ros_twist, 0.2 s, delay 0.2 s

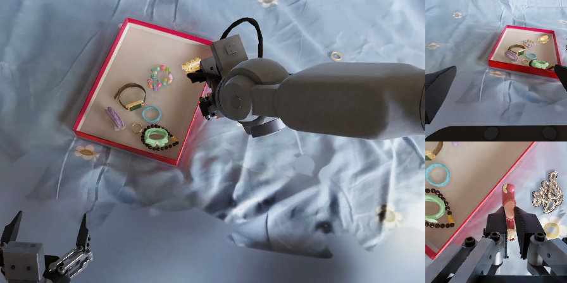R 643 -59 88, 47 15 -87, 28 -96 -1, 12. L 418 213 191, 95 -15 -26, -16 -99 -1, 98. Camera 101 6 997, 45 -5 -89, -12 -99 0

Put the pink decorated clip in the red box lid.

right_twist: {linear: {x: 0.061, y: 0.099, z: -0.052}, angular: {x: 0.00, y: -0.18, z: 0.09}}
right_gripper: {position: 0.000}
left_twist: {linear: {x: 0.000, y: 0.000, z: 0.000}, angular: {x: 0.00, y: 0.00, z: 0.00}}
left_gripper: {position: 0.098}
